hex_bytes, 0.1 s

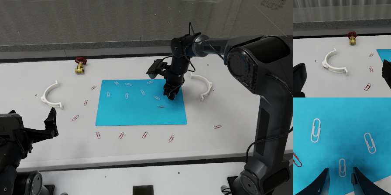R 98 573 500, 1 100 -2, 48 1 88, 26. L -313 446 316, -8 19 98, 100 4 7, 100. Camera 596, 0 76 64, 100 0 0

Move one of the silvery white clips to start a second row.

7F080380F8067F6809BB7800800800800800800000
